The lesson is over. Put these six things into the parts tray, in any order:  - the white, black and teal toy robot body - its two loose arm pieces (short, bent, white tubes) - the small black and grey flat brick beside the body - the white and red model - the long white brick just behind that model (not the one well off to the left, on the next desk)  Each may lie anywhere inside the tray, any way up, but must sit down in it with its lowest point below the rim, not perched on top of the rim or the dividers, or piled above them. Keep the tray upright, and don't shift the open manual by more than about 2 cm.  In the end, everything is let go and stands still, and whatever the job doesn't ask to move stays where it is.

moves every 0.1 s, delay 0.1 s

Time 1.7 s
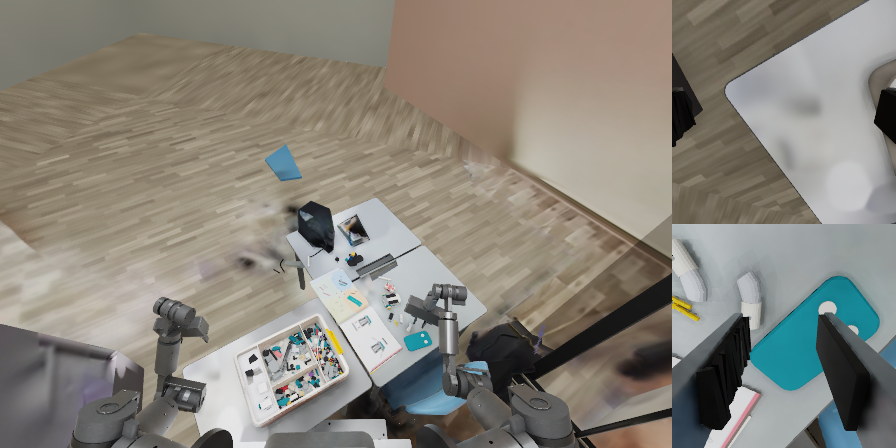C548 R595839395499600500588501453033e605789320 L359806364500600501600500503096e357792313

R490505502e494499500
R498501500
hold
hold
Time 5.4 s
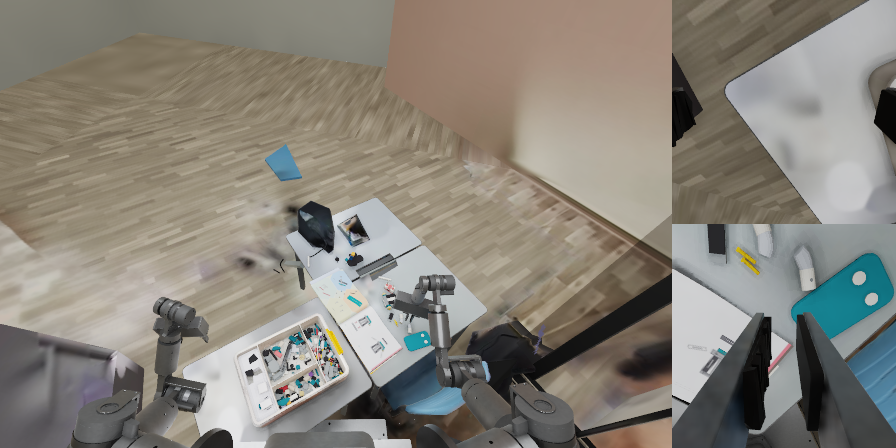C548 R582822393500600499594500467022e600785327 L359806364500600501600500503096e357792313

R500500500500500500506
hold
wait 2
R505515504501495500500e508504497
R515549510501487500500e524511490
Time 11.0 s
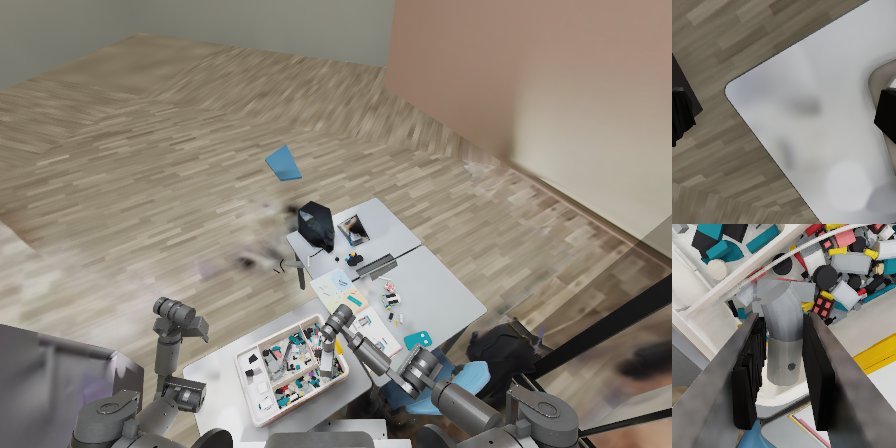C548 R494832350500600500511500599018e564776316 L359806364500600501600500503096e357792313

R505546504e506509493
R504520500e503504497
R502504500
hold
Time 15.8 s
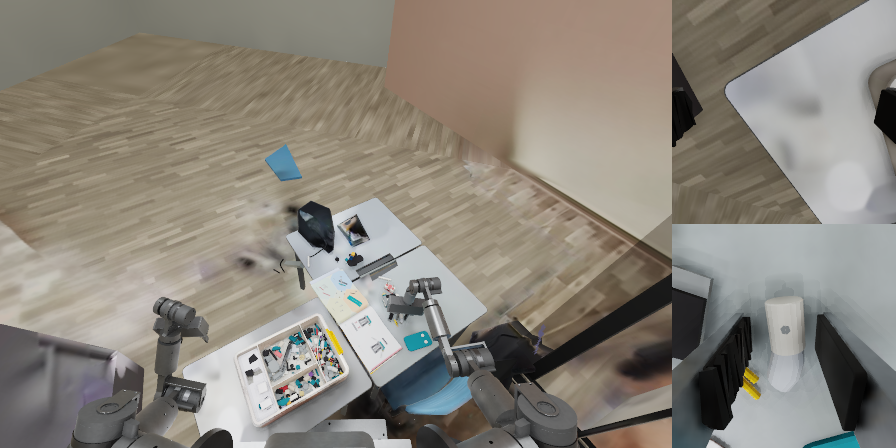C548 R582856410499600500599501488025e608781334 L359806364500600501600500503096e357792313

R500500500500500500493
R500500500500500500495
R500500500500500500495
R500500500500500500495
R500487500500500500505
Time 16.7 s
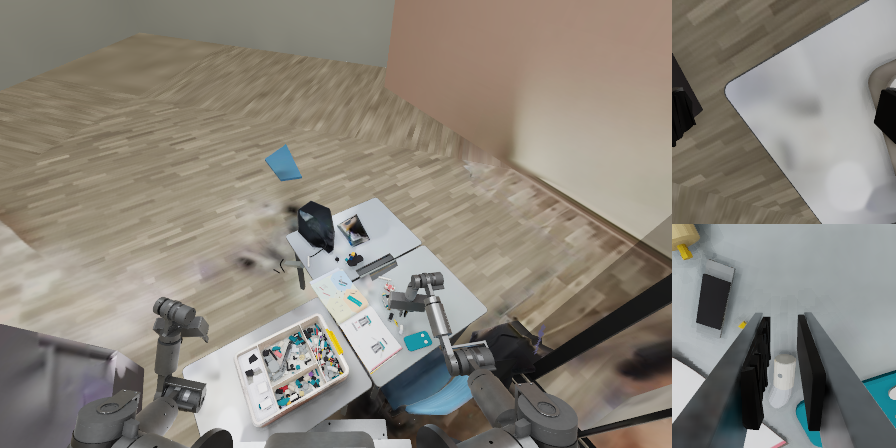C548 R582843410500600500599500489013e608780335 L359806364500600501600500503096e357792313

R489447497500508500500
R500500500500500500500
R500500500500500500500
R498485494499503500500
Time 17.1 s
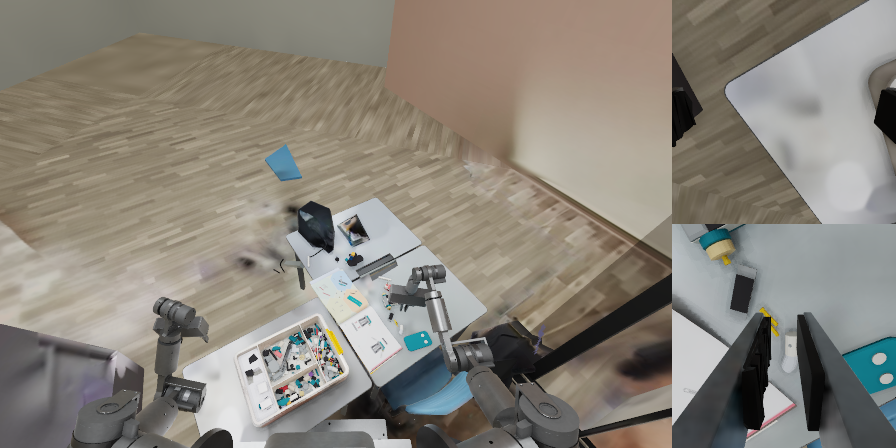C548 R580833410499600500599501485013e607778337 L359806364500600501600500503096e357792313

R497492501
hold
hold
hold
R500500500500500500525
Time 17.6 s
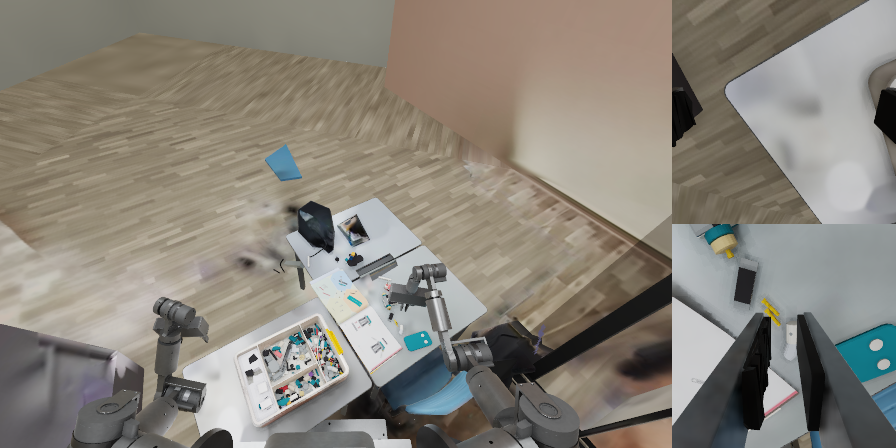C548 R580829409500600499598500482013e606777337 L359806364500600501600500503096e357792313

R500500500500500500525
R500500500500500500507
hold
hold
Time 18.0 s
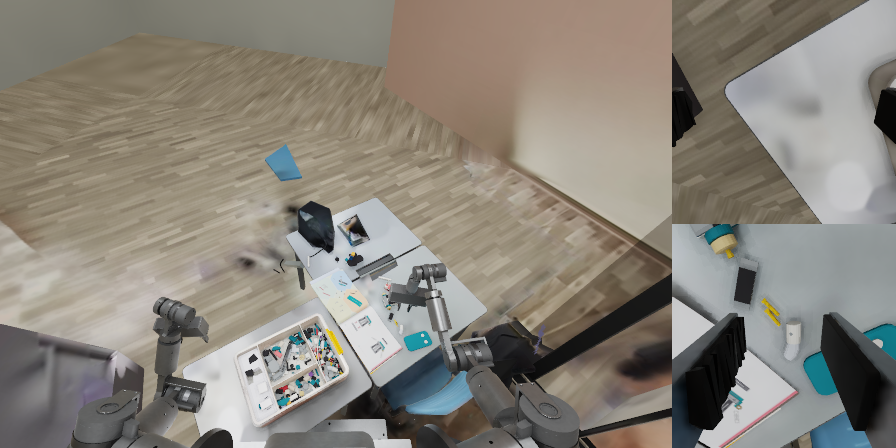C548 R580829409500600499598500482038e606777337 L359806364500600501600500503096e357792313

hold
R499512493500502500500e500507492
R498537474500508500500e502525471
R498554458500512499500e504536454
R500545463500509499500e504529460
R500520483500503500500e502512482
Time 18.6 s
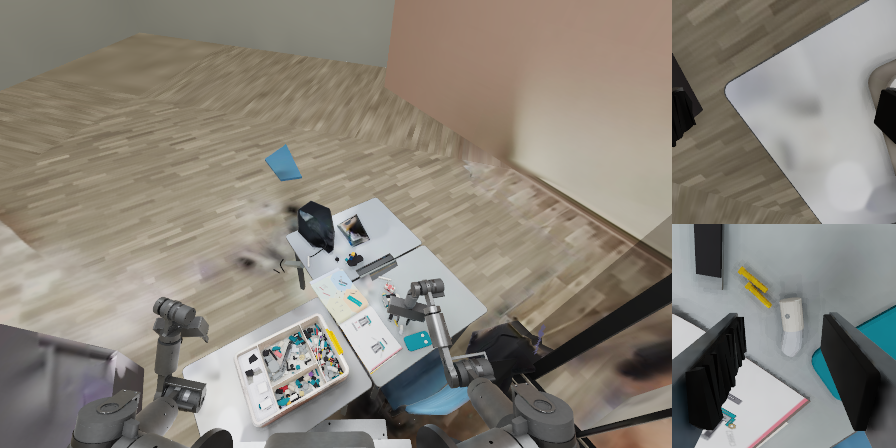C548 R580844398500600500596500470038e607787326 L359806364500600501600500503096e357792313

R500503496
hold
hold
hold
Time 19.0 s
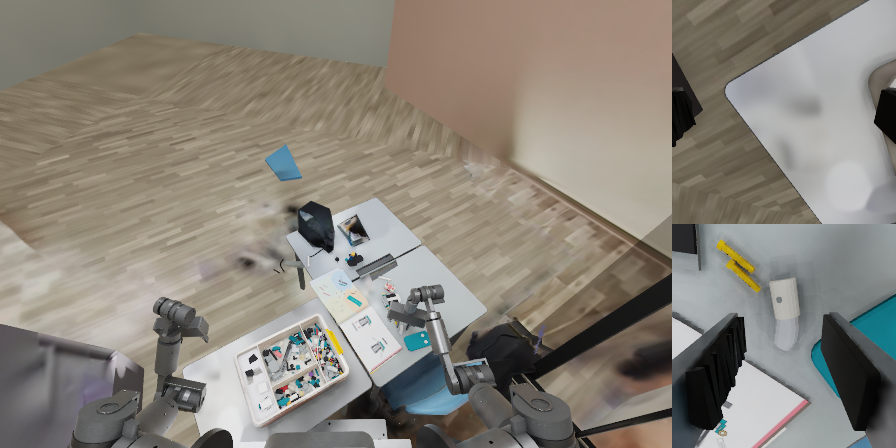C548 R580847395500600500595500469038e608790322 L359806364500600501600500503096e357792313

R500510501500498500500e502500500
R500527501500495500500e505502498
R501529500499495500500e506502497
R502515499e503501499
R501502500
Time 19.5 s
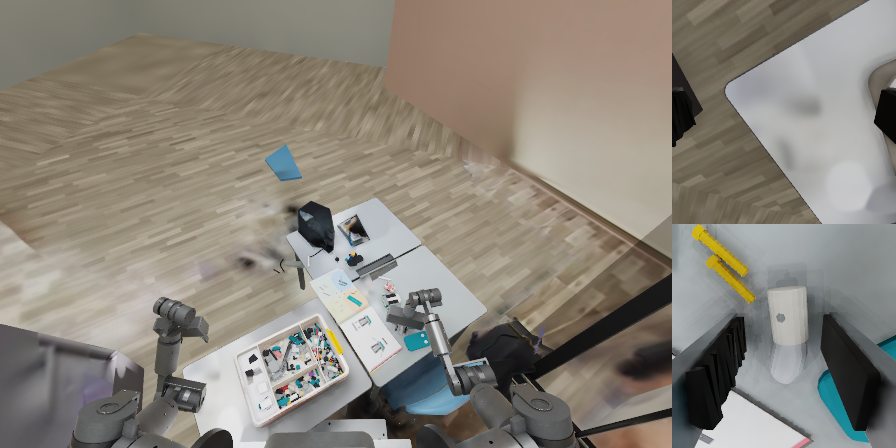C548 R580856395500600499597500474038e609790321 L359806364500600501600500503096e357792313

hold
hold
hold
R500500500501499500473
R500500500501499500473
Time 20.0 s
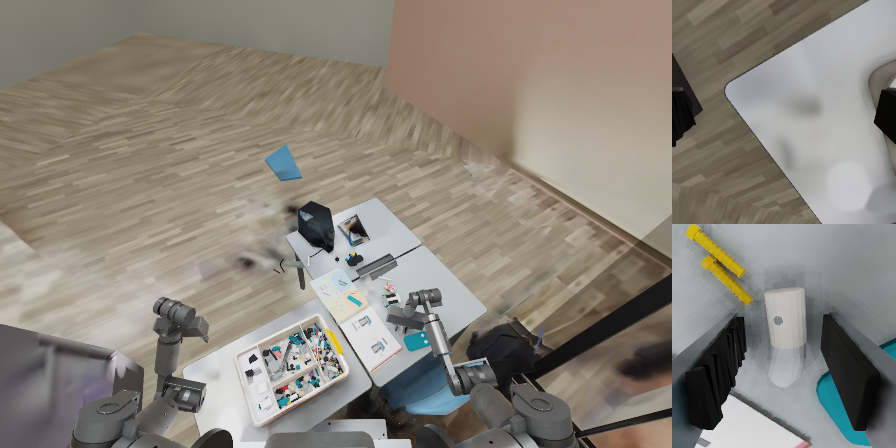C548 R580856395500600500597500475029e609790322 L359806364500600501600500503096e357792313

R500501499500500500491
R500500500500500500495
R500500500500500500495
R500500500500500500495
R500500500500500500505
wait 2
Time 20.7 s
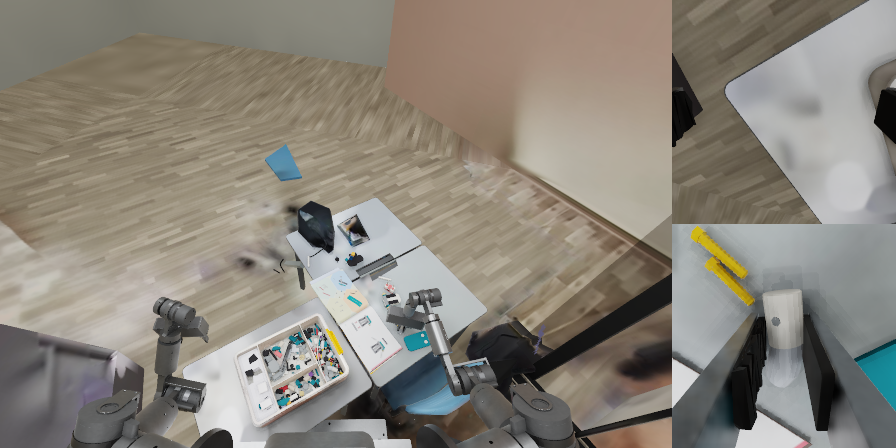C548 R580856395500600500597500475018e609790322 L359806364500600501600500503096e357792313

hold
R500498500
R500496500
R500492500
R500489500
R494470499501504500500
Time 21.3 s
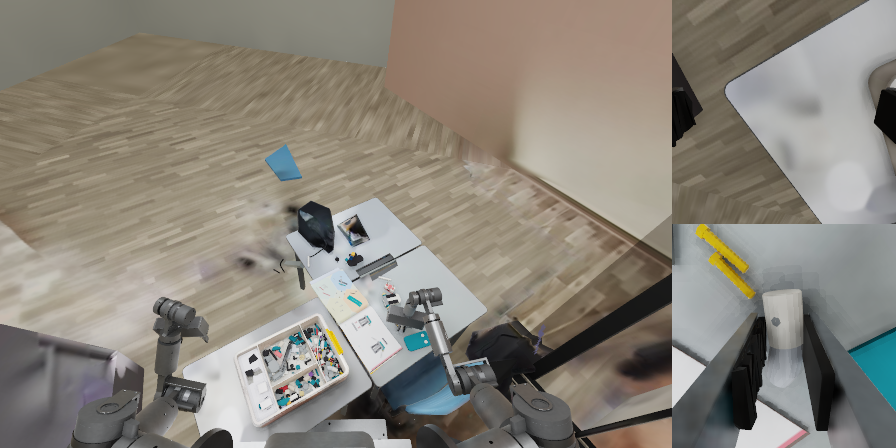C548 R580854395500600499597500475018e609790322 L359806364500600501600500503096e357792313

R488452497501508500500
R477457495501505500500
R469466492
R480482495
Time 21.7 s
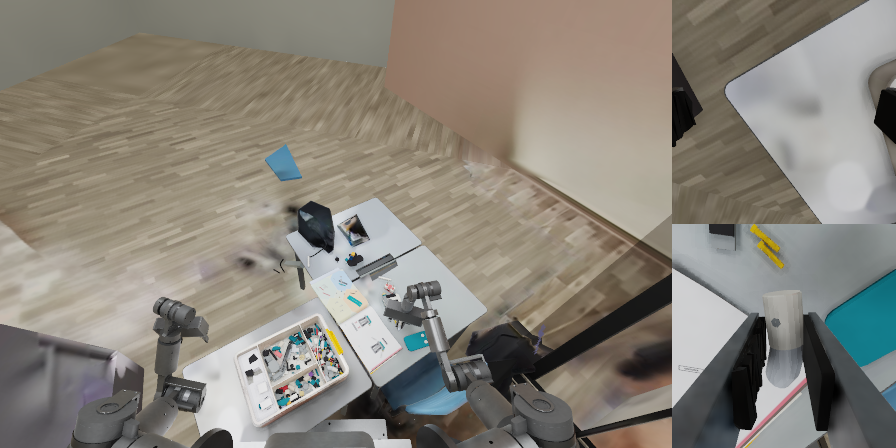C548 R573837392500600500595500468018e605788324 L359806364500600501600500503096e357792313

R494496500
hold
hold
R488501499500502501500e492498500
R454503496498504502500e471492501
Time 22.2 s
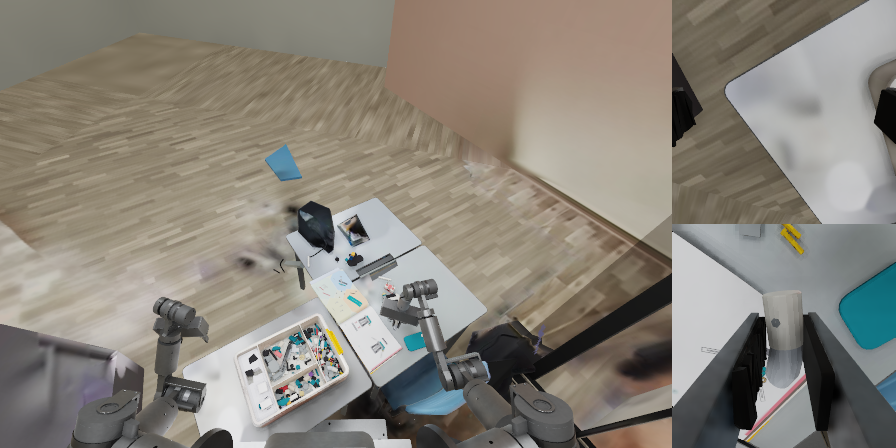C548 R570834392500600500595500468018e602787325 L359806364500600501600500503096e357792313

R415502489497505502500e446483502
R385496479498505502500e427474498
R372490467499504501500e420465492
R374484457500503499500e422460486
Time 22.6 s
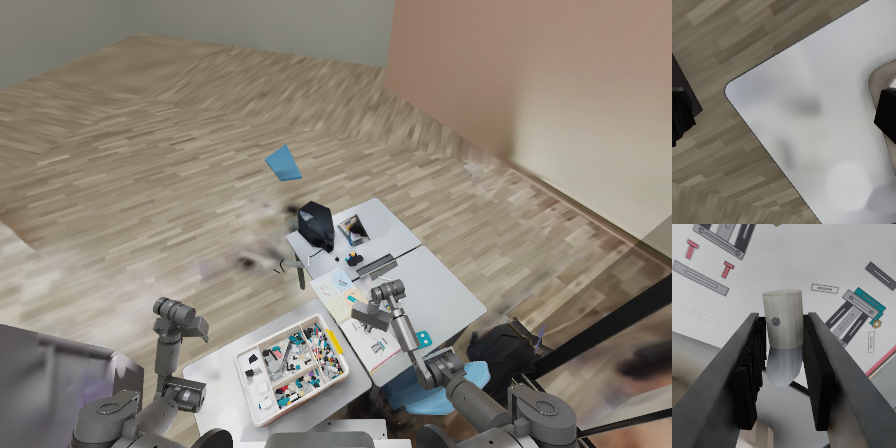C548 R531835385498600497591501459017e578778323 L359806364500600501600500503096e357792313

R391480453502502499500e432459482
R417481457503500499500e449466481
R451488472e469478487
R481494489e488491495
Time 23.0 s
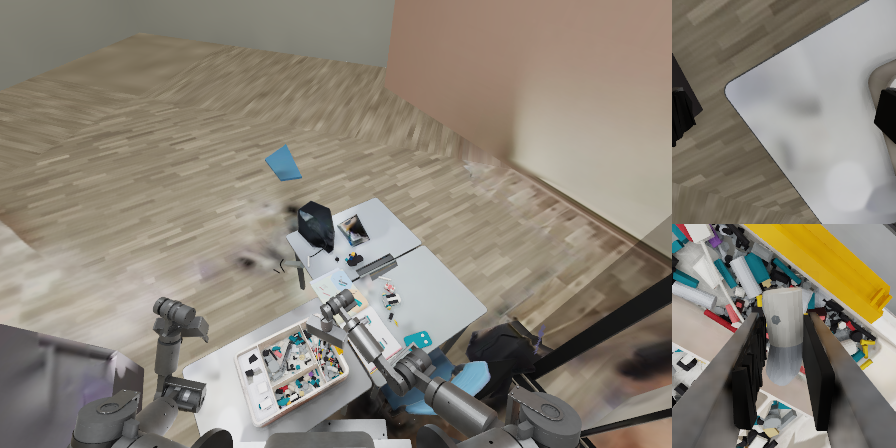C548 R491828367500600499590500456017e553764317 L359806364500600501600500503096e357792313

R496499498
hold
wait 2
R500511500e501502500
R499537500e505505501
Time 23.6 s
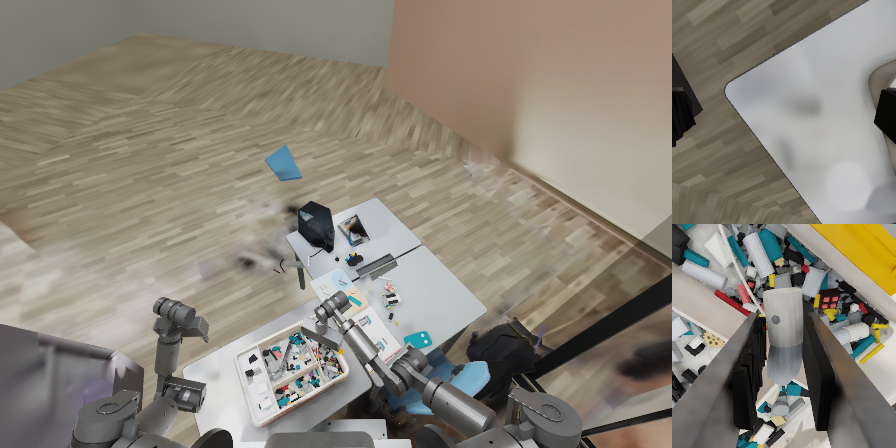C548 R488828365499600499590500456018e550762316 L359806364500600501600500503096e357792313

R502555498e507508502
R505545498e507507501
R504520498e503503501
R501504500
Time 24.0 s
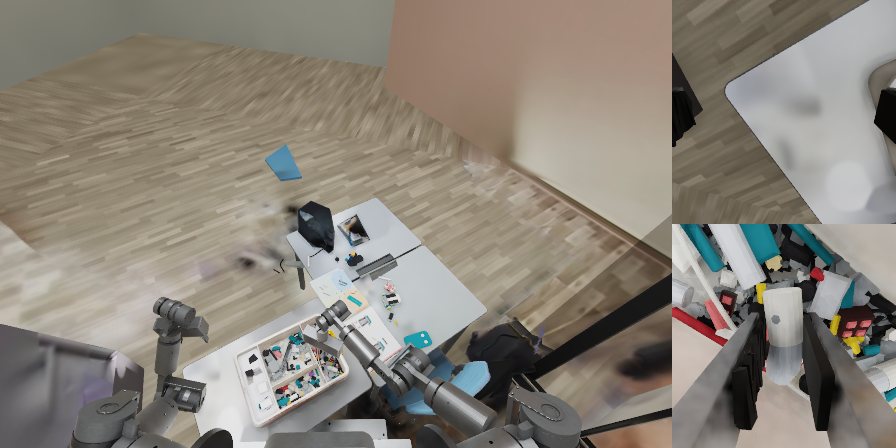C548 R488845365499600499590500457017e552765316 L359806364500600501600500503096e357792313

hold
hold
hold
hold
R500500500501500500522
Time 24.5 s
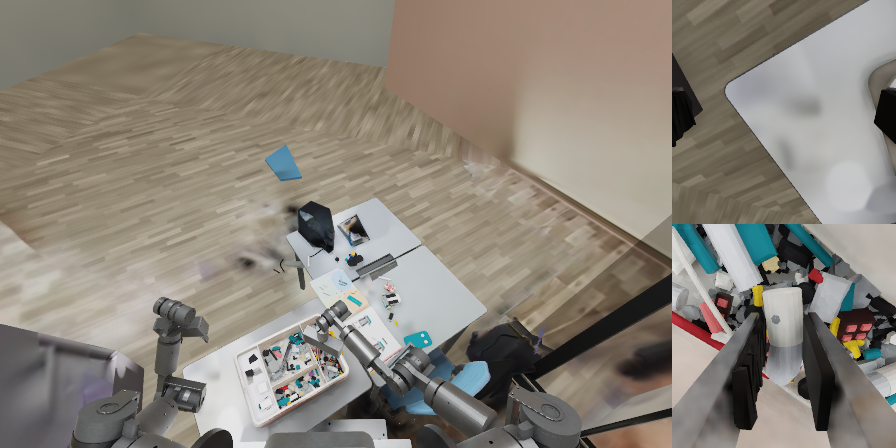C548 R488846365499600499590500456017e553765317 L359806364500600501600500503096e357792313

R500500500501500500522
R500500499500500499506
hold
hold
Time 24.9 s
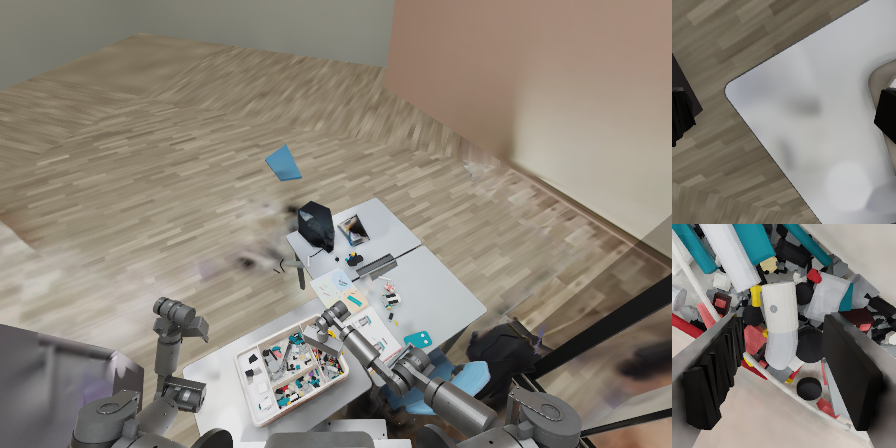C548 R489846365500600500590500456039e552765317 L359806364500600501600500503096e357792313

hold
R500488500
R500475500
R506466503504499499500
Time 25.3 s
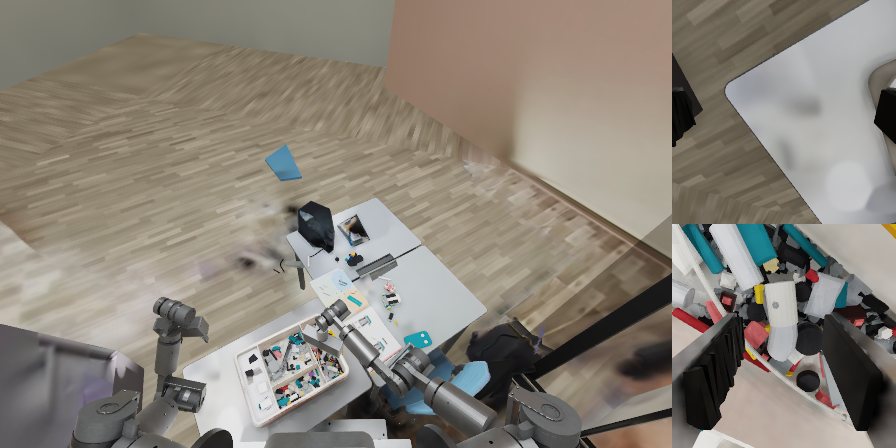C548 R489842365500600500590500456039e553765316 L359806364500600501600500503096e357792313

R512459507507498497500
R521464512511497495500
R527468517515496494500
R517484509509497497500e514512503
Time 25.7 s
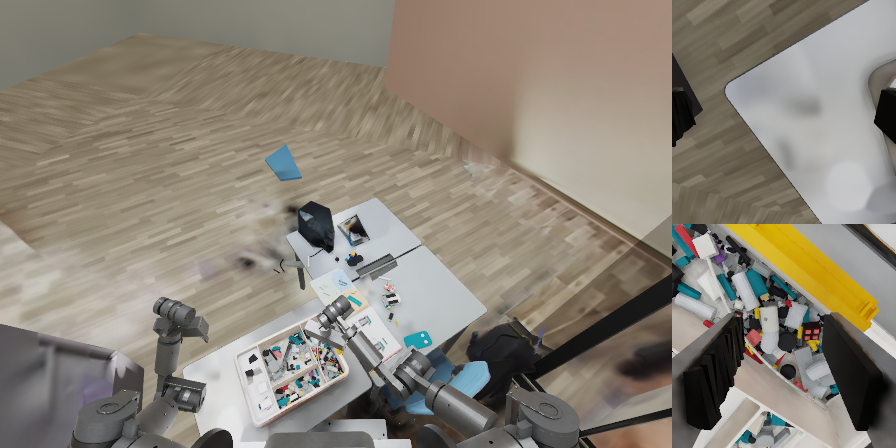C548 R495826369505599514591501460039e554769314 L359806364500600501600500503096e357792313

R503498501e507503507
R501500502
hold
hold
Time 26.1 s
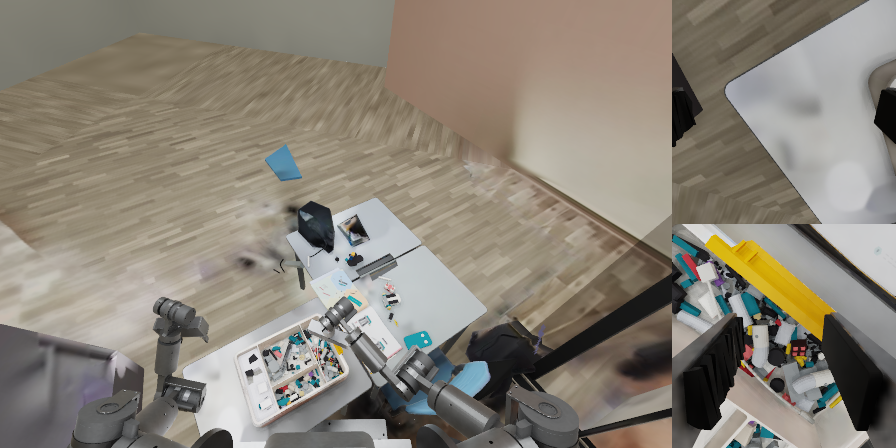C548 R498824370506598518592501461039e559772315 L359806364500600501600500503096e357792313

hold
R508505507e505503502
R528518525502500500500e521514505
R557532546506499500500e543528508
R585541559508499499500e562537506
R606542562510499497500e573537502
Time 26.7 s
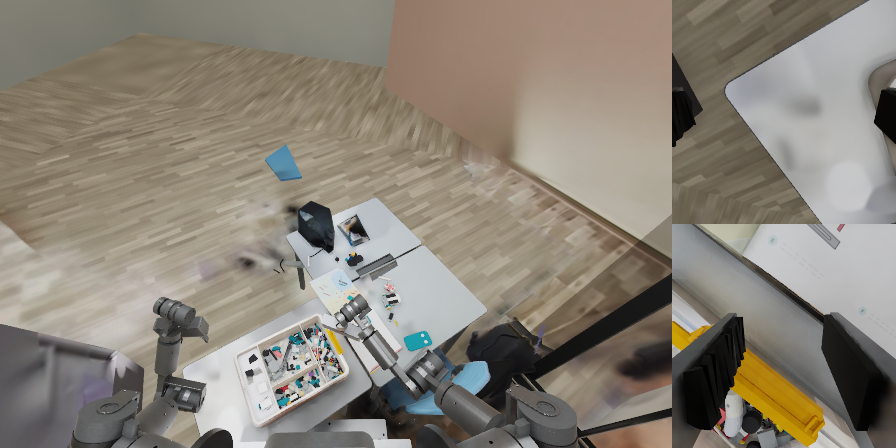C548 R515833385505597525593504463039e571779317 L359806364500600501600500503096e357792313

R614534556512497494500e577533497
R611524544511497492500e573526494
R594514532509497492500e560517492
R559506518506498494500e537509494
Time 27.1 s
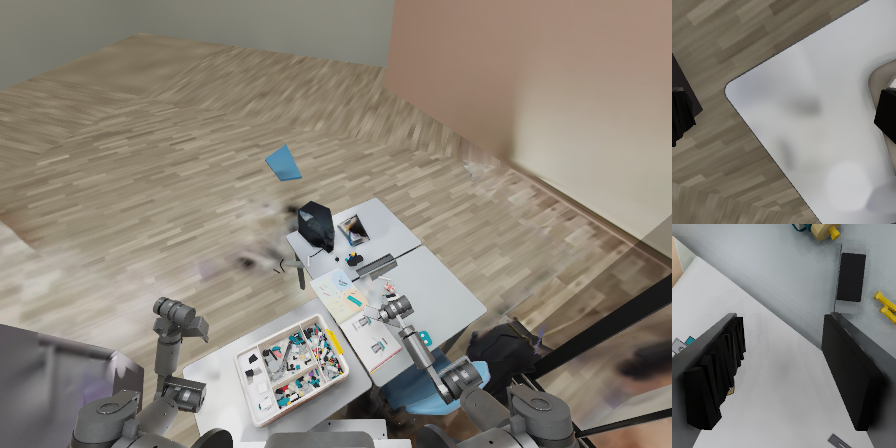C548 R560845408512590541595503468039e600792316 L359806364500600501600500503096e357792313

R523502506502500497500e514503498
R504500501
hold
hold
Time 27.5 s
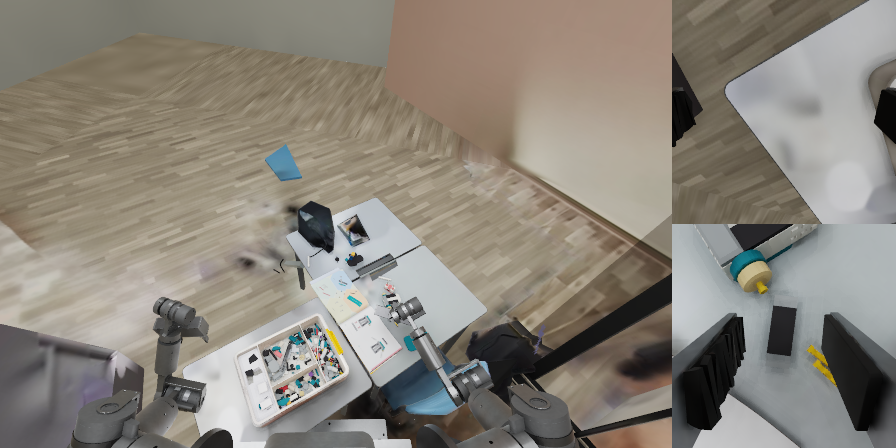C548 R570846411515588545595500469039e608794315 L359806364500600501600500503096e357792313

hold
R500510503e503500501
R501527508500499500500e506499504
R503530508e507499504
R503515503e504499502
R501502501
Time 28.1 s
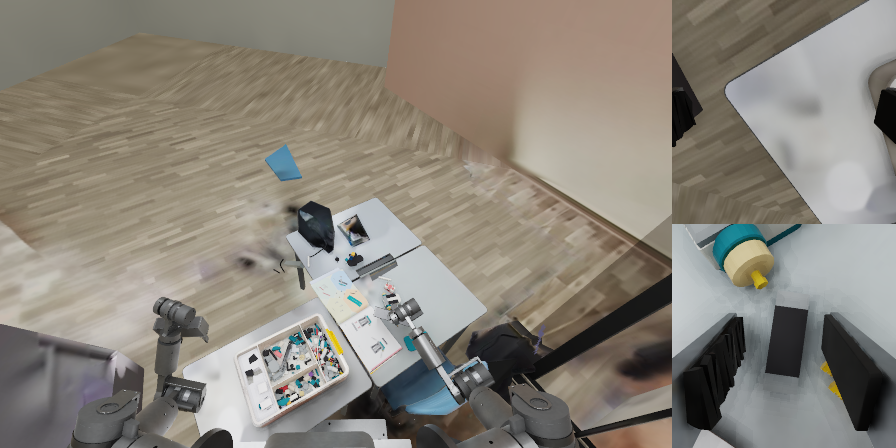C548 R570855414514588545595500470039e609793317 L359806364500600501600500503096e357792313

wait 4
R500501500
hold
R500501500
R500502500
hold
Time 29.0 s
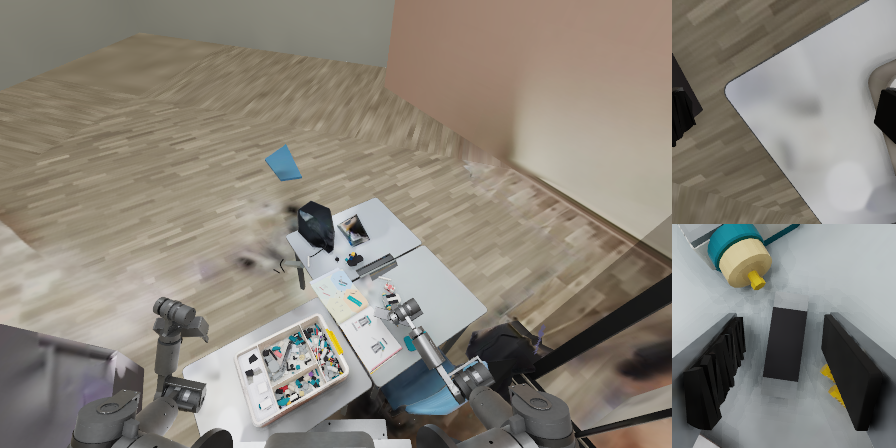C548 R571855414514588545595500470039e610793317 L359806364500600501600500503096e357792313

hold
hold
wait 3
R500500500500500500474
R500500500500500500474
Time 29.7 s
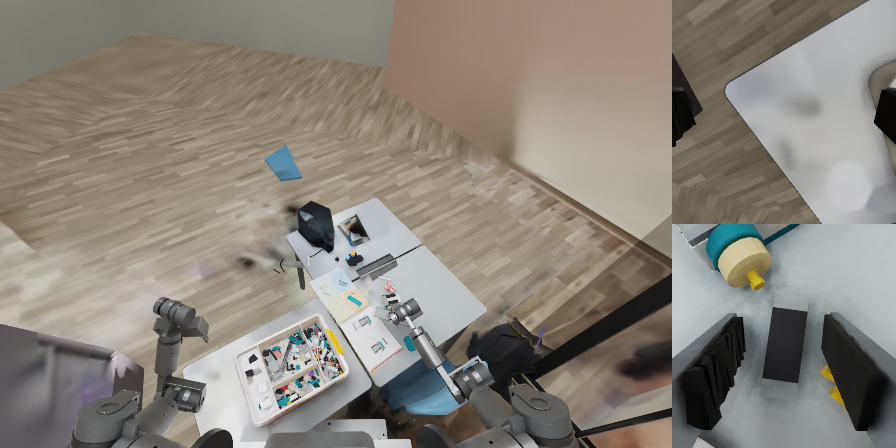C548 R571856414514588545595500470031e610793317 L359806364500600501600500503096e357792313

R500500500500500500491
hold
hold
hold
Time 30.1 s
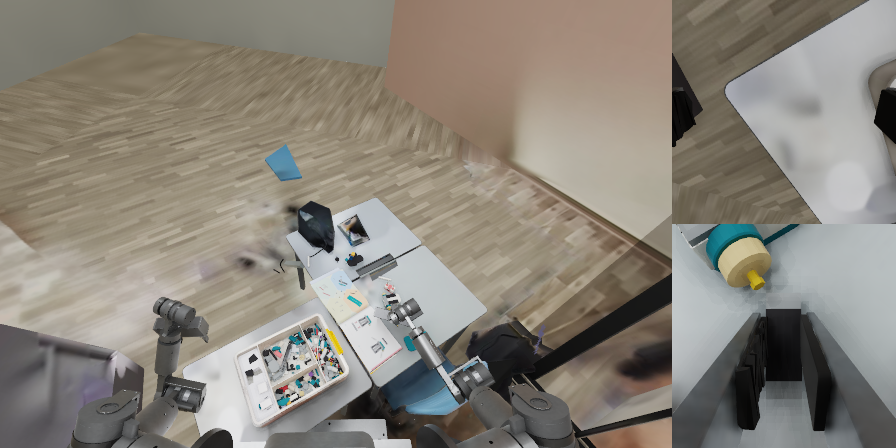C548 R571856414514588545595500470016e610793317 L359806364500600501600500503096e357792313

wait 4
R500497497
R499495495
R498490493
R498484492
R485480491497505505500
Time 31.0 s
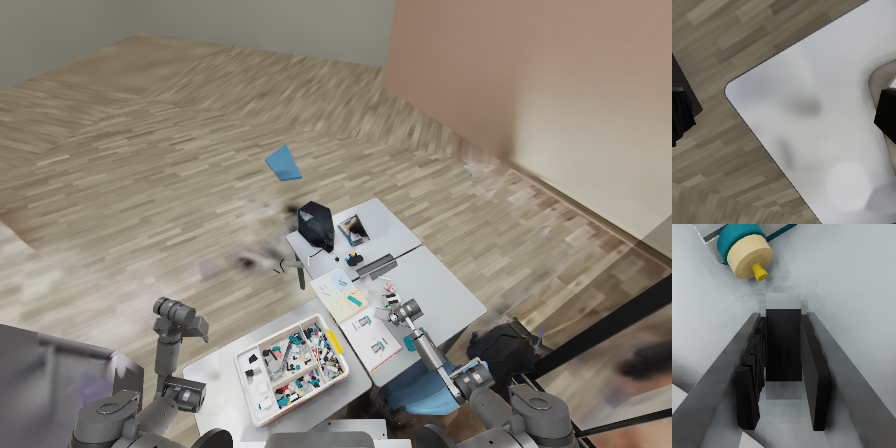C548 R570852411514588545595500470016e609794316 L359806364500600501600500503096e357792313

R472478491493510509500
R480485496496507506500
R494495500
hold
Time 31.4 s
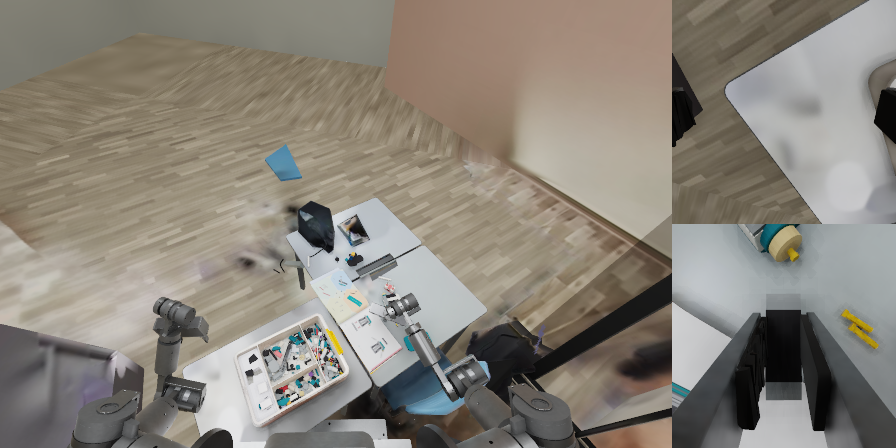C548 R563845409511592538592505460016e603792318 L359806364500600501600500503096e357792313

hold
R491499501499502502500e494498502
R468496502498507507500e476490508
R437490501496513513500e454480513
R410483495493516516500e437469515
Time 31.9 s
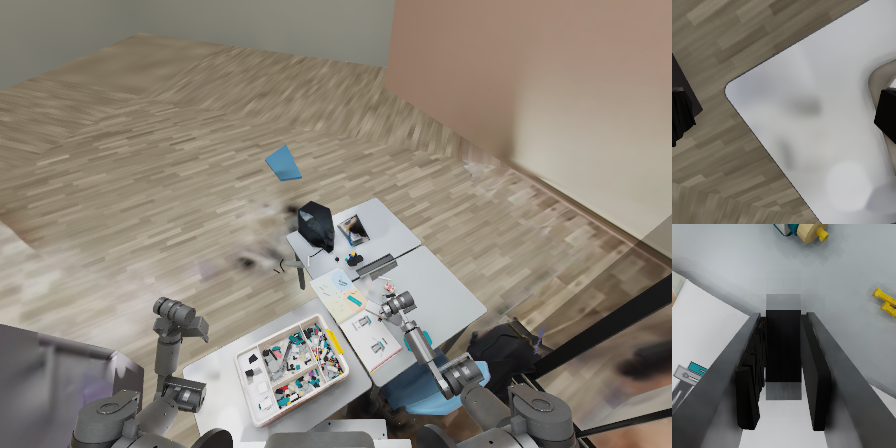C548 R553845409507594535587511453016e596788320 L359806364500600501600500503096e357792313

R389475485490517517500e426458515
R381468472489516515500e425450509
R385464459489513512500e431448502
R401465452490509509500e443452496
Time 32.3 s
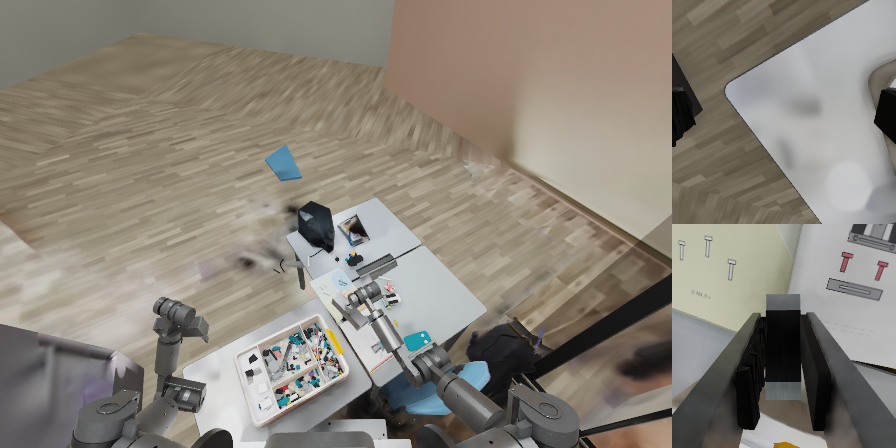C548 R507834399493598520568519430016e567771324 L359806364500600501600500503096e357792313

R424470457492506506500e457461493
R455481471495503503500e475476495
R483492488e491492497
R498499499
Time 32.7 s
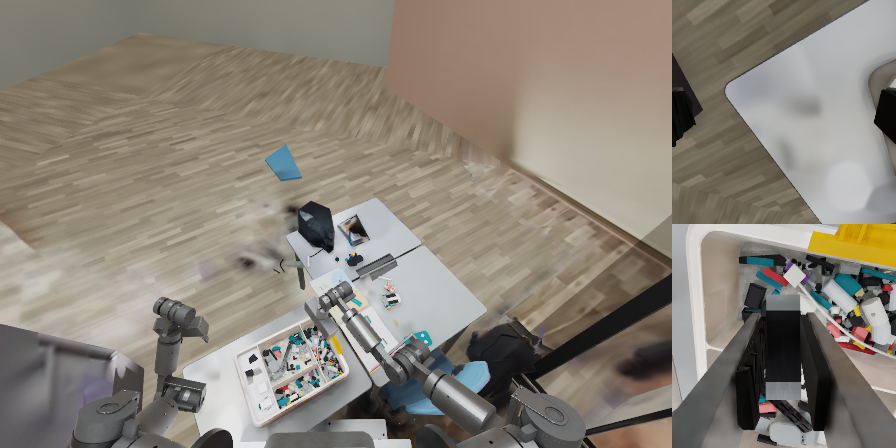C548 R481824384487599511561517422016e551757323 L359806364500600501600500503096e357792313

hold
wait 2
R499512500501500501500e503507497
R497540500503500503500e509518493
R499561498504500504500e514526491
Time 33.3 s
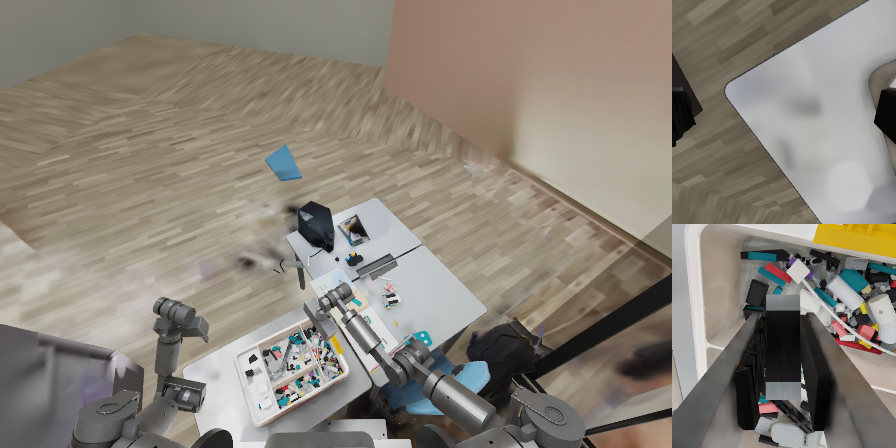C548 R480826384486598512561518423016e551758322 L359806364500600501600500503096e357792313

R502551497502500503500e512522492
R503523497e506509496
R501503499
hold
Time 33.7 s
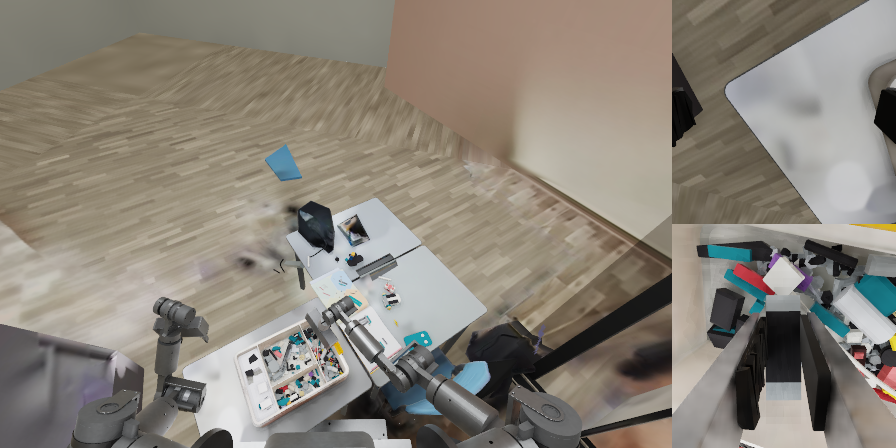C548 R480844383481597515560523423016e555765320 L359806364500600501600500503096e357792313

hold
hold
R501500500500500500540
R501500500500500500540
R500500500500500500528
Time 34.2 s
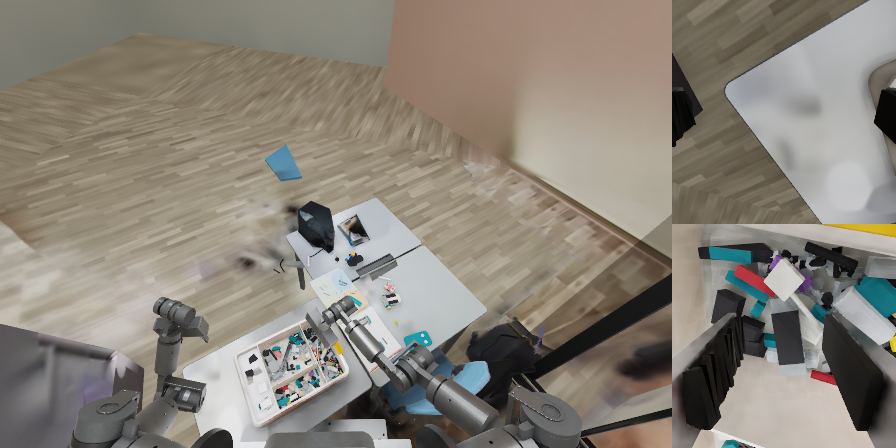C548 R480844384481597515560524423048e555765320 L359806364500600501600500503096e357792313

R500500500500500500512
hold
hold
hold
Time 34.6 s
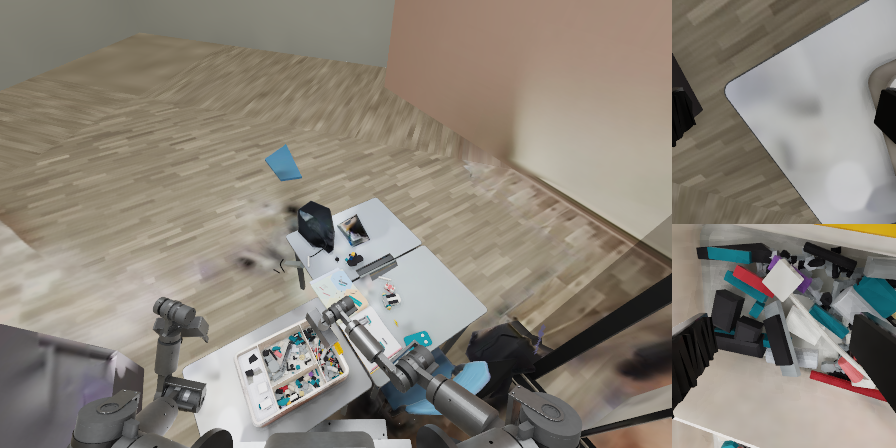C548 R480844384481597515560523423067e555765320 L359806364500600501600500503096e357792313

hold
R500488500
R500475500
R510467505499508499500
R520464510498515497500
R525469514498512497500
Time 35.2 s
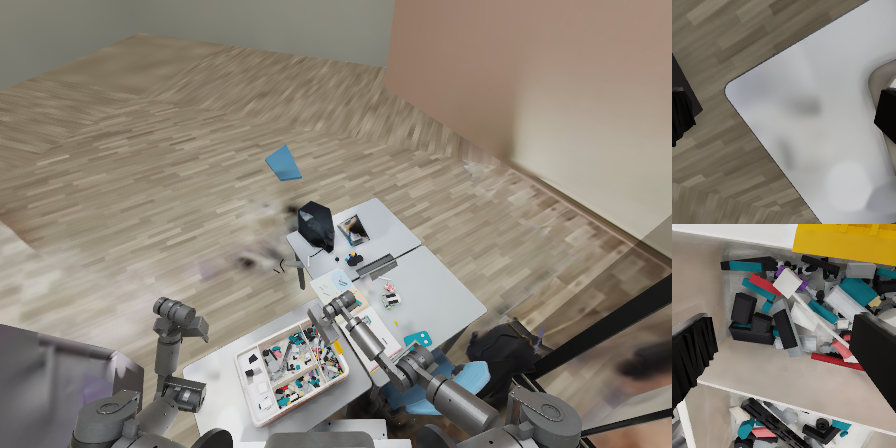C548 R483833385484598515554521418067e556765320 L359806364500600501600500503096e357792313

R528474516499507499500
R517486510500504500500
R504498503
hold
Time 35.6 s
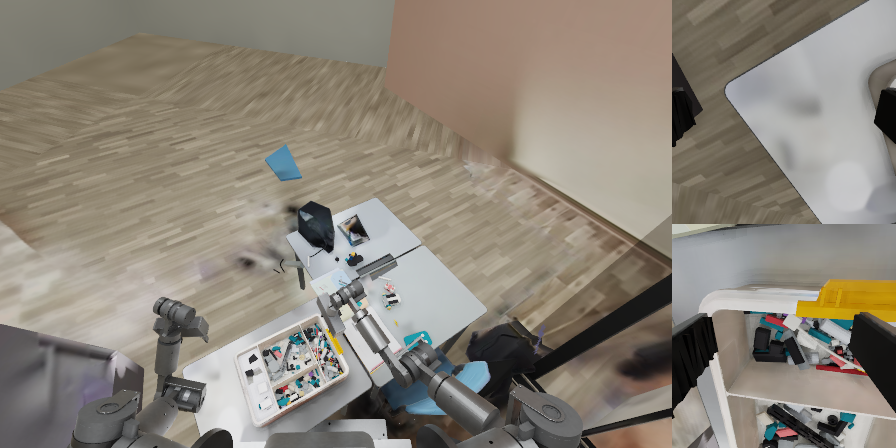C548 R492825390487598515546519413067e558765324 L359806364500600501600500503096e357792313

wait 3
R516507512500501499500e508501507
R559523544498505497500e530505524
R611538574497510496500e555506540
R650541586497514496500e575506546
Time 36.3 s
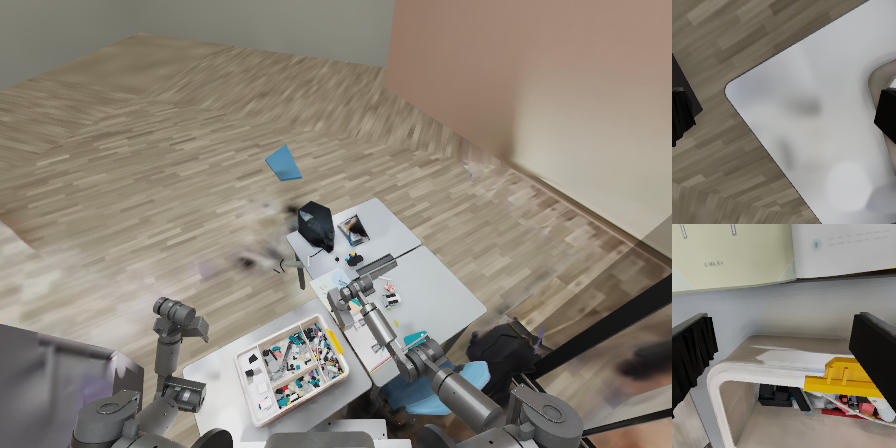C548 R509832403491599514542516411067e566766329 L359806364500600501600500503096e357792313

R594523548498509498500e547502526
R593516539499509499500e547500521
R619518545499510499500e561498524
R596511532499509499500e549496518
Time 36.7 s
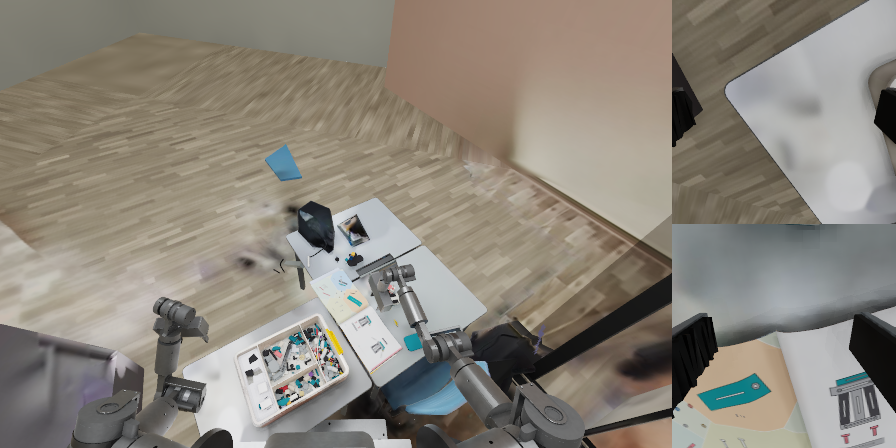C548 R558843427496599512528513405067e589767342 L359806364500600501600500503096e357792313

R537503511500504500500e519498506
R507500502
hold
hold
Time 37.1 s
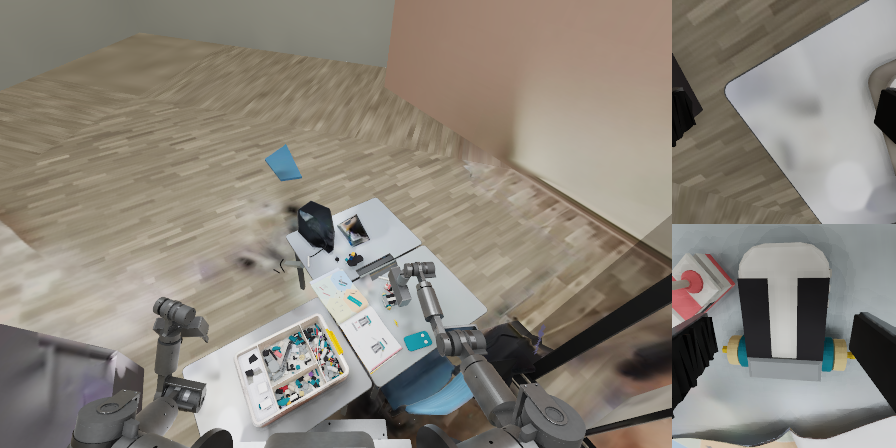C548 R574845433497599512522513403067e599766346 L359806364500600501600500503096e357792313

hold
R499510501e500497503
R500527502500498500500e502493507
R502529502e503492507
R502513500e502495505
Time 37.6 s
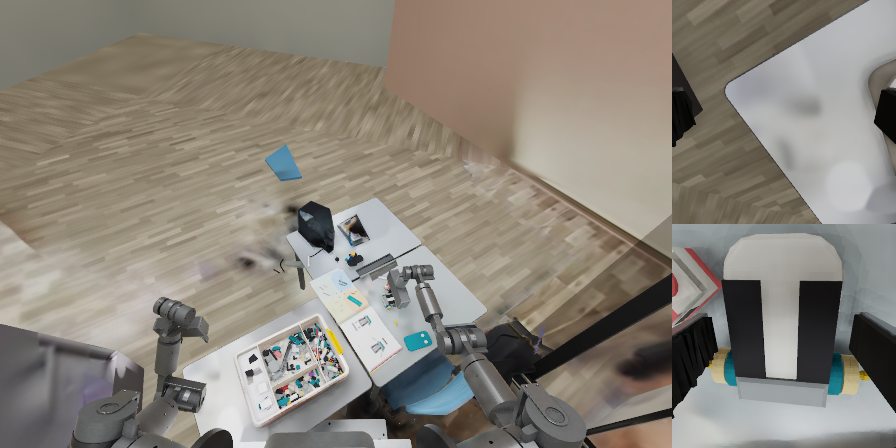C548 R574851433496599512524513404067e600765347 L359806364500600501600500503096e357792313

hold
hold
hold
hold
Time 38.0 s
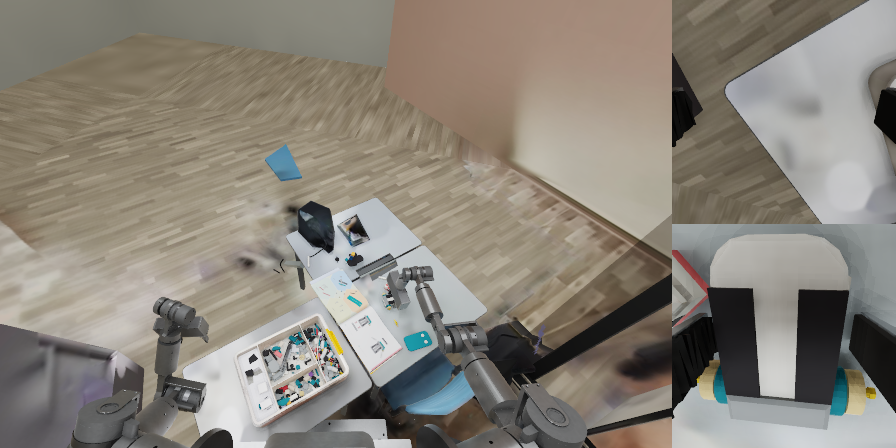C548 R574854433497599512525513404067e600764348 L359806364500600501600500503096e357792313

R500500500500500500477
R500500500500500500477
R500500500500500500492
R500500500500500500493
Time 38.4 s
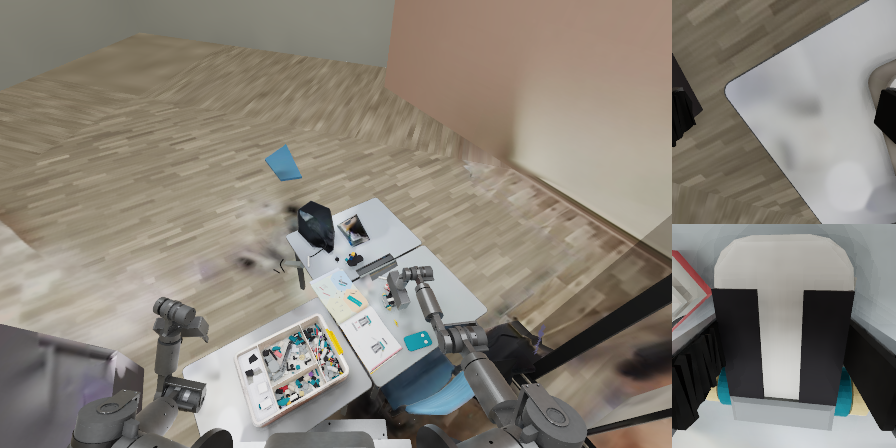C548 R574854433497599512524513404053e600764348 L359806364500600501600500503096e357792313

R500500500500500500493
R500500500500500500493
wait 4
R500495499
R501490498
R499473498
R497458498
R484455492501492500490
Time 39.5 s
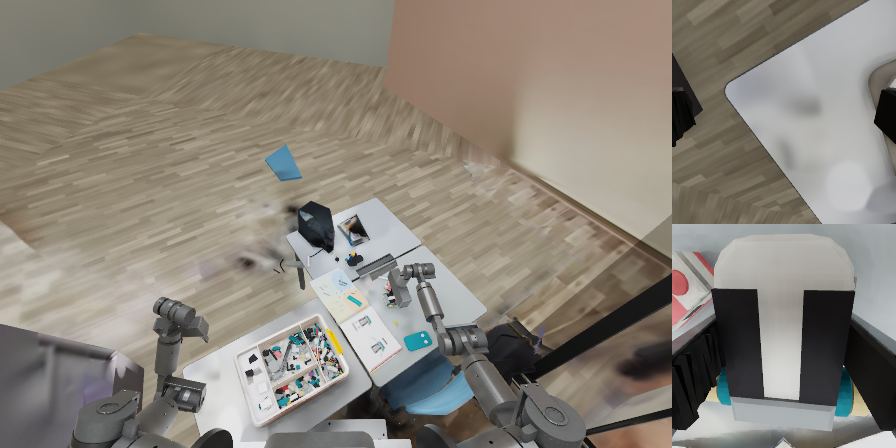C548 R574845432497599512524512404053e600766346 L359806364500600501600500503096e357792313

R472458485502484499490
R470467483503481499490
R472476484503482500490
R484488490502490500490
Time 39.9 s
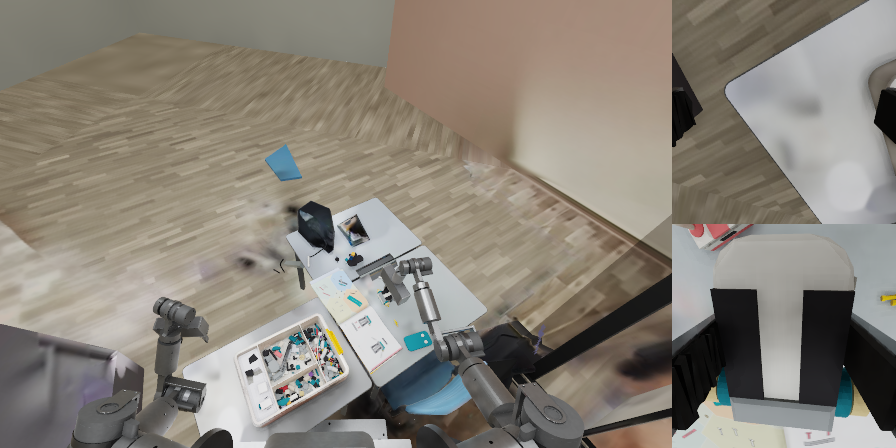C548 R564828426495599514545515412052e597769343 L359806364500600501600500503096e357792313

R496498498
hold
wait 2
R487502496e493499499
R452506485499501502490e474498493
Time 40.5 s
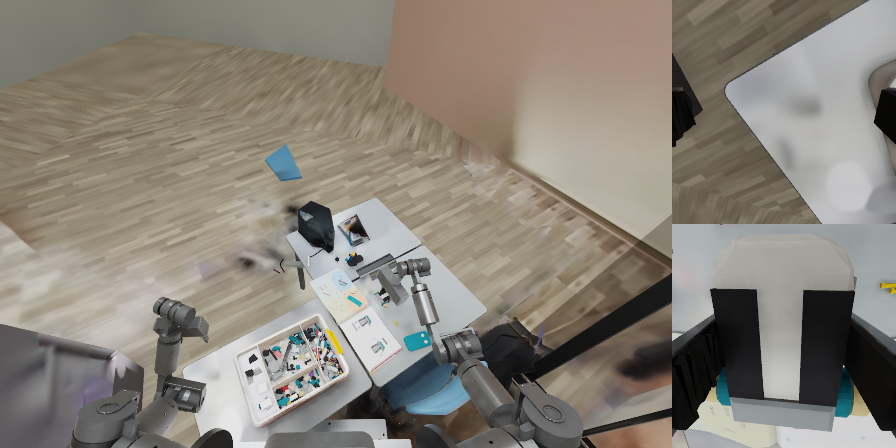C548 R560827424494599515550516415052e594771341 L359806364500600501600500503096e357792313

R411508469499501504490e453496485
R378507449499500505490e436493475
R363503431499500505490e428489466
R356496416499500506490e426484458
